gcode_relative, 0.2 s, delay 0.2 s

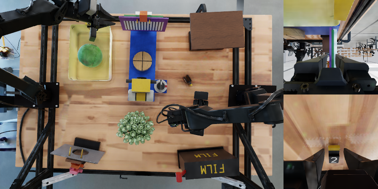R -70 -264 28, -4 -40 -92, 99 -11 0, 38. L 300 129 127, -2 -90 -45, 100 -2 0, 14. Camera -14 -5 737, 3 2 -100, 2 -100 -2

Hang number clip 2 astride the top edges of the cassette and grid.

T1 G91 G1 X-0.2 Y-2.1 Z-3.6 A0.0 B0.0 C0.0 S38.2
T2 G91 G1 X0.0 Y0.0 Z0.0 A0.0 B0.0 C0.0 S14.4
